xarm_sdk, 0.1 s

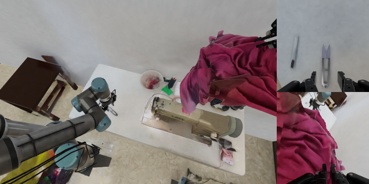R 449 -191 715, 33 41 -85, 68 52 52, 10. L 344 326 74, -1 0 -100, 93 -37 -1, 46. Camera 71 35 996, 43 14 -89, 30 -95 0
right.set_servo_cartesian([448.9, -190.6, 714.9, 148.3, -6.1, 131.4])
right.set_gripper_position(95)
left.set_servo_cartesian([344.5, 325.7, 73.7, -179.5, 0.1, 68.3])
left.set_gripper_position(448)

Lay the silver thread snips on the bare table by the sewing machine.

right.set_servo_cartesian([449.2, -190.5, 714.7, 148.3, -6.0, 131.4])
right.set_gripper_position(0)
left.set_servo_cartesian([345.1, 326.9, 50.2, -179.8, 0.0, 67.9])
left.set_gripper_position(442)
